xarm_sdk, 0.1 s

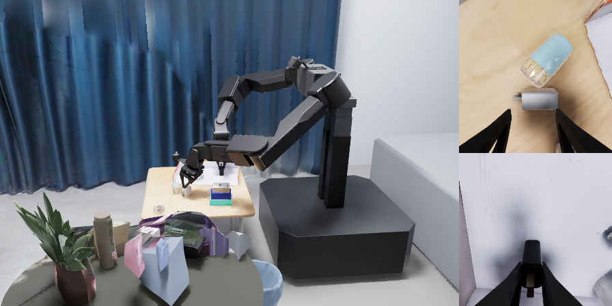R 400 -151 41, -1 0 -100, 100 -1 -1, 20. L 569 70 61, 30 -18 -94, -52 -85 -1, 50. Camera 575 1781 824, -10 -93 -34, -99 11 0
right.set_servo_cartesian([399.7, -151.0, 41.2, -179.6, 0.0, 89.5])
right.set_gripper_position(173)
left.set_servo_cartesian([568.6, 70.4, 61.0, -179.6, -20.1, -31.8])
left.set_gripper_position(427)

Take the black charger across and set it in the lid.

right.set_servo_cartesian([399.6, -150.5, 41.1, -179.6, -0.1, 89.5])
right.set_gripper_position(0)
left.set_gripper_position(465)
